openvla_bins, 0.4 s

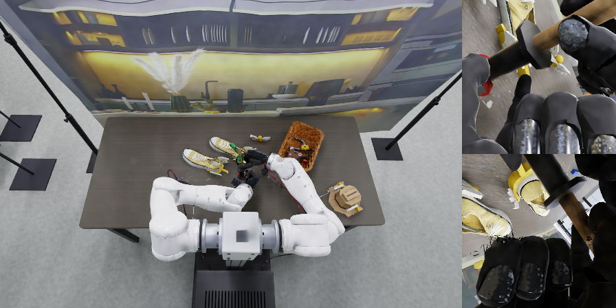R 40 58 1288, -84 54 -4, 48 70 -52, 10, tips 13 -147 197, 10 -159 189, 2 -128 109, 15 -127 98, 24 -125 89. L 64 103 1343, -51 -26 82, 81 -48 34, 36, tips -19 136 194, -10 176 189, -18 123 105, -6 123 92, 0 126 80. Camera 1347, 2 -47 -88

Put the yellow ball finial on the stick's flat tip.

128 128 129 128 128 128 0 128 128 128 128 128 128 128 128 128 128 128 128 128 128 128 123 123 131 147 147 153 110 128 128 128 128 128 128 128 128 128 128 128 128 128 128 128
